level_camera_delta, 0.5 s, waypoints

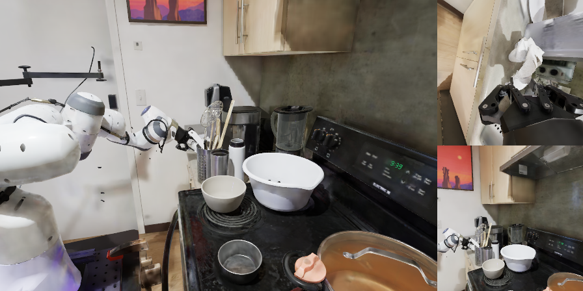R -134 453 1235, 62 67 41, 57 -74 36, 47. Camera 492, 0 34 94, 100 0 0

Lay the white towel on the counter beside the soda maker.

R503538499500501497519
